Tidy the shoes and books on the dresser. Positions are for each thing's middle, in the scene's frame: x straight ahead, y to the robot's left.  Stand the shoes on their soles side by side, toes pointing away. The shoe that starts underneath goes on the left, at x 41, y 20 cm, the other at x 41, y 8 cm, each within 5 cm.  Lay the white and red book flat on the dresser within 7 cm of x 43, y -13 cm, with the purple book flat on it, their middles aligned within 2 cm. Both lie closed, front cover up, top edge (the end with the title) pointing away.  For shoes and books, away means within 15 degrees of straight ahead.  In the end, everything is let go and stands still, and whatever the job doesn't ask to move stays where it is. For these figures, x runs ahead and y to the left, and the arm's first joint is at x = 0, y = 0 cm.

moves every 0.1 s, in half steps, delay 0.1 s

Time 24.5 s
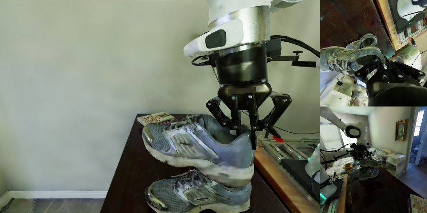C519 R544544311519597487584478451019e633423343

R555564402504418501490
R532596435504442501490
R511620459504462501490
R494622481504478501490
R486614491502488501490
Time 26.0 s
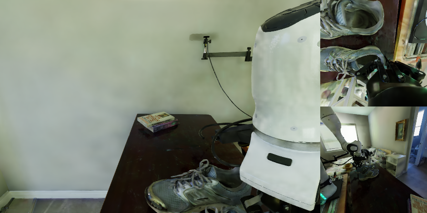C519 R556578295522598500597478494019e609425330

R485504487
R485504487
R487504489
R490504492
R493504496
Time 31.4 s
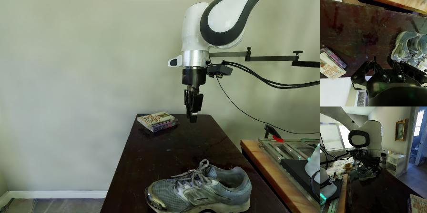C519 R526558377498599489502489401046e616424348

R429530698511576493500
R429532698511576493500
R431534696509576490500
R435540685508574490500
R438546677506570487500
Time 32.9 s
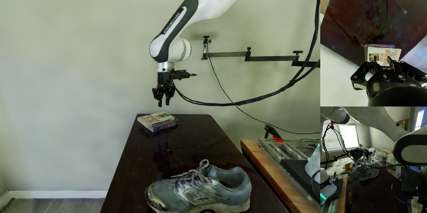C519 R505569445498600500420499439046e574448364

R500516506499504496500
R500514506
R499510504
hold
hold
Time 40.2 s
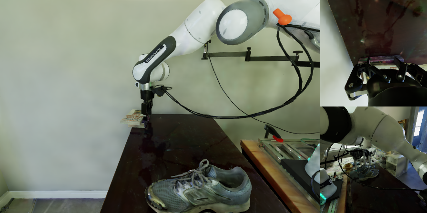C519 R482594457499600500480499402088e562479382

R491538495
R491538495
R491538495
R493528496
R495520496
R499502497
R501484498
R504454495503500497500
R507424492508500496500
R506400483515500494500
R506388470519498494500
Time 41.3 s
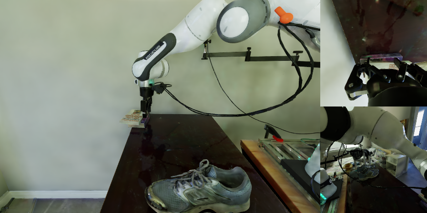C519 R481588458499600502480502402088e562477380

R492404447533500490500
R477422429547500486500
R458452417562500485500
R443472410568500486500
R438488414574500486500
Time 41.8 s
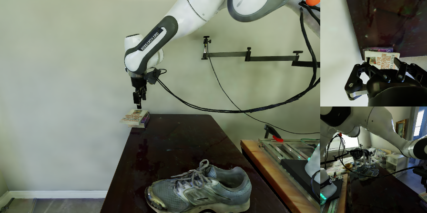C519 R474571449506596527481528406088e560467364

R433496428576498487500
R436514450573498488500
R437530467568496491500
R444540486559496492500
R448540498551496492500
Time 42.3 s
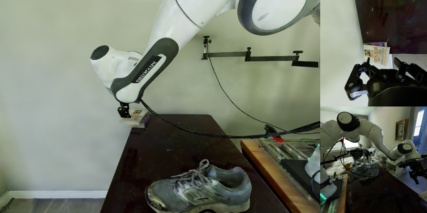C519 R464573433514576564485565426088e552474341

R460522508536498493500
R467504510525498495500
R475490511515496499500
R480484508511496499500
R484484503507498498500
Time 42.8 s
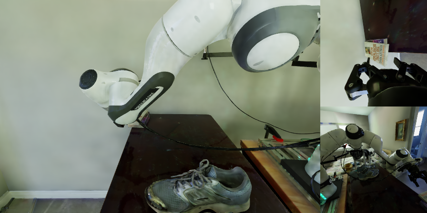C519 R460578433516564575487577437088e548486336

R486488498507498498500
R489494496
R493500496
R499502497
hold
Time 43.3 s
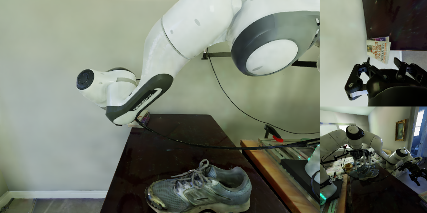C519 R458577433516561577488579440088e547488335

hold
hold
hold
hold
hold
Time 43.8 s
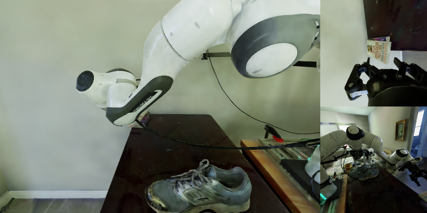C519 R458576434516561578488580441088e547488335

hold
R500510500497500501488
R501518503497500501488
R501532509497500501492
R501546515
R500550525
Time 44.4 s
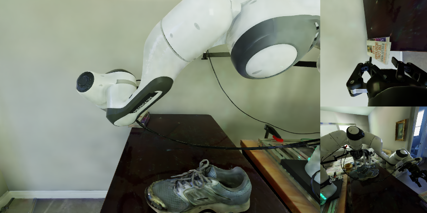C519 R459578434516560578489580441076e547489335

R498550531
R493546535496498505500
R490544537494498504500
R489542534494496506500
R488540532494496506500
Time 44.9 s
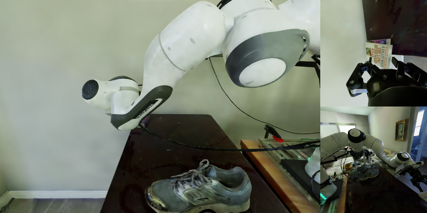C519 R462583439518559578489580442076e546494338

R489538528494496504500
R487538525494496504500
R486532517494496504500
R484526510494496504500
R484520503494496504500
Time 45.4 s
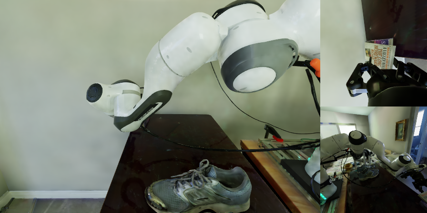C519 R462587444518559578488581442076e546497341

R483518501494496504500
R485516501494496504500
R487516502494496504500
R491516503494496504500
R495512503
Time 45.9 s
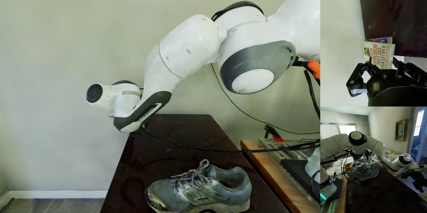C519 R461588444517560578488580441076e546498342

R497506501
hold
hold
hold
hold
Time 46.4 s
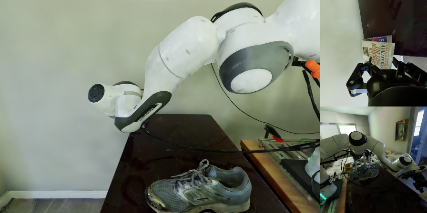C519 R460590445515562577487579440076e546498343

hold
hold
hold
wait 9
R501494496501500498460
R501490492501500498460
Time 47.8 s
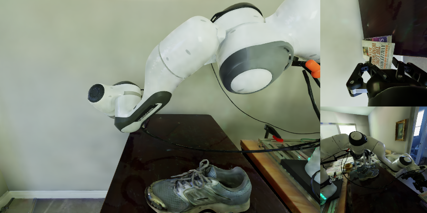C519 R460590444515562577488579439074e546498343

R501484485501500498460
R500478481500502500460
R502466480501502498460
R506456481501504498460
R513440494501504498464
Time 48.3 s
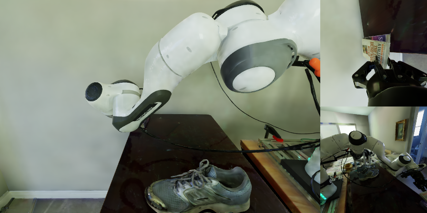C519 R458587442514562577488579439034e546496342

R517430499499504497467
R521420513499504497469
R524412523499504497471
R527406532499504496474
R528402537499504496476
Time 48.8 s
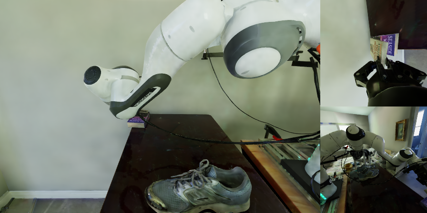C519 R458573445513562578487579440022e547488341

R537404508499512496479
R543408478499520496482
R562432434499540496483
R577452401501554498483
R584470380504566501490
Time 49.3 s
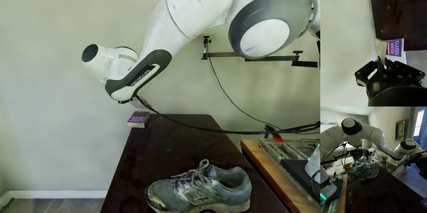C519 R464558443523563574481578440017e549480339

R585478376506572502490
R585480383508574501490
R584482393510574501490
R581488400512574502490
R580498404514572502490
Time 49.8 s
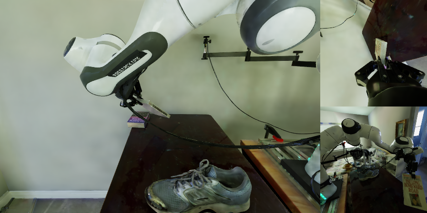C519 R481556418553565555458576451017e550478333

R583508407515572501490
R585514408513572498490
R586518410513570498490
R589520414513570498490
R593522415514570496490
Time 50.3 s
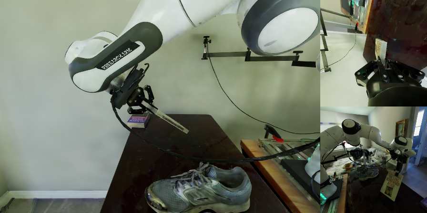C519 R497560398571564528441577475017e550478332

R599520410512570496490
R589522422511556497490
R579522433509544497490
R562522453509530497490
R545526471509518499490
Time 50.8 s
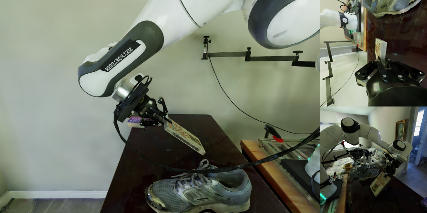C519 R511568384578562505438578496017e551476330

R527524488510512501490
R518522495510510501490
R510510501510508501490
R505502504508508501490
R503496505508506501490
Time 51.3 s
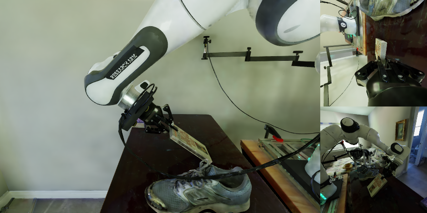C519 R515573381579562502438579499017e552475327

R501494504508506501490
R501494504508506501490
R501494504508506501490
R501494504508506501490
R501494504506504500490
R503494505
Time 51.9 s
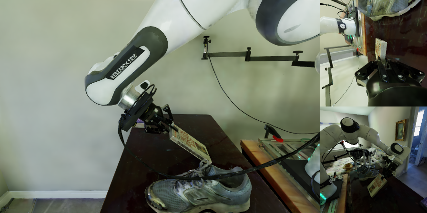C519 R515573381579562502438578503017e552475327

R503496505
R503496505
R503498505
R501498504
hold
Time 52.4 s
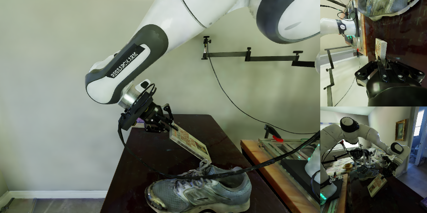C519 R515572381578562502438578504017e552474327

hold
hold
hold
hold
R509498497496502501540
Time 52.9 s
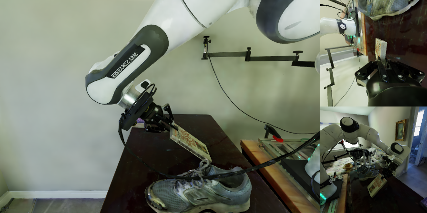C519 R515572381579562502438579504017e552474328

R521498494494504500540
R515522492492506499540
R504546493492506499540
R492566493492504499540
R482578496494504500531
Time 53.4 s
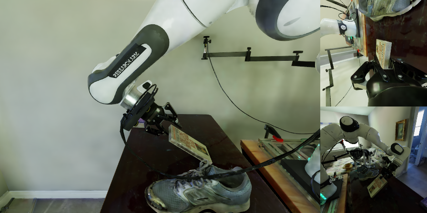C519 R517574381579561499439579503050e552474329

R477578499498504499521
R475576500500502500512
R466562501
R458550501
R449534500
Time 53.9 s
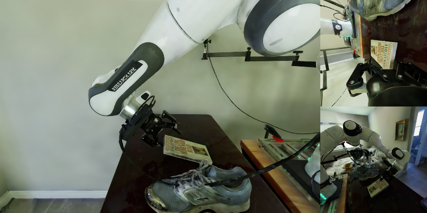C519 R515584381579561498439579502076e549480332

R444524498
R448486498
R452454499497504495500
R447436514497488495500
R439428533497472495500
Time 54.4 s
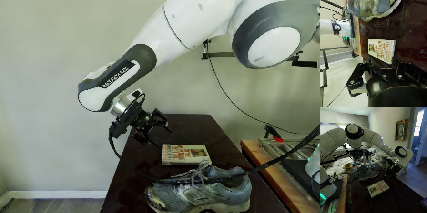C519 R506580382578563498437578503076e548486337

R429450555499448496500
R425476568500430494500
R423502574499420489500
R420520577501416490500
R419528581501412490500
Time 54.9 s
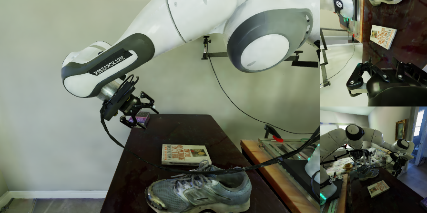C519 R492568394573565522437576483076e547487339

R418524583503412490500
R423520586504412489500
R428518590504414489500
R437520595502416486500
R445520598500418487500
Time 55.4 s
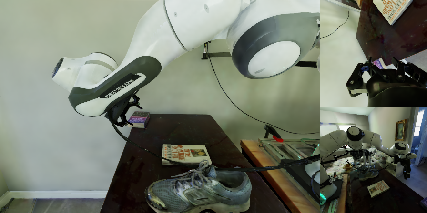C519 R474571412550564559454577455076e547489335

R451522600500420487500
R455522599500422487500
R464530591502430488500
R469538582502440488500
R480552567501458490500
